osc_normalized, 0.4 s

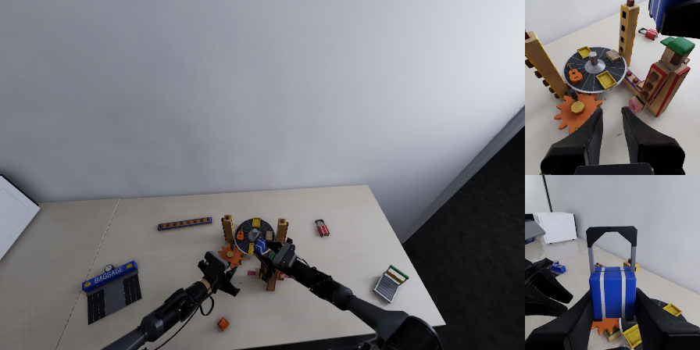R 303 -15 249, 59 80 -14, 81 -59 2, 40. L 267 88 183, 65 -50 -57, -60 -80 2, 22. Camera -40 7 971, 69 -4 -72, -3 -100 2

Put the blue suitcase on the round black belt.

[-0.135, 0.099, 0.057, 0.089, -0.029, 0.138, 0.45, -0.130, -0.027, 0.306, 0.043, 0.026, 0.014, 0.57]
